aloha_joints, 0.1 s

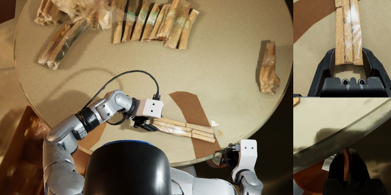R joints 31 -25 -9 9 24 9 23, 150 -300 -57, 70 2 -71, -4 -100 -7, 9. L joints -48 29 -64 17 -21 16 -54, 232 -54 22, -19 -72 -66, -97 23 3, 41. Camera 2 -9 850, 36 -1 -93, -1 -100 1
[-0.843, 0.507, -1.114, 0.289, -0.370, 0.275, -0.950, 0.49, 0.544, -0.445, -0.151, 0.151, 0.427, 0.165, 0.397, 0.11]

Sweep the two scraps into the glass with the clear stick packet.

[-0.841, 0.500, -1.109, 0.294, -0.373, 0.273, -0.955, 0.47, 0.544, -0.445, -0.151, 0.151, 0.427, 0.165, 0.397, 0.00]
